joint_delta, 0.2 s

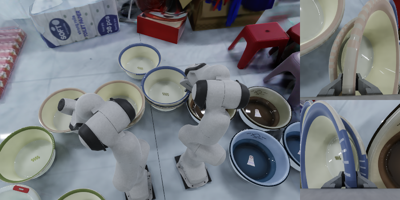R joints -57 3 35 -146 53 143 13, 438 -306 166, 29 43 -86, -48 -71 -51, 8. L joints 50 1 -21 -143 -40 129 86, 415 329 184, 15 -49 -86, 27 -81 51, 8. Camera -264 163 1293, 52 -15 -84, -27 -96 0

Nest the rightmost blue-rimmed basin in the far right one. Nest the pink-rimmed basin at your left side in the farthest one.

R500501499502495502502515 L494527499500504528510492
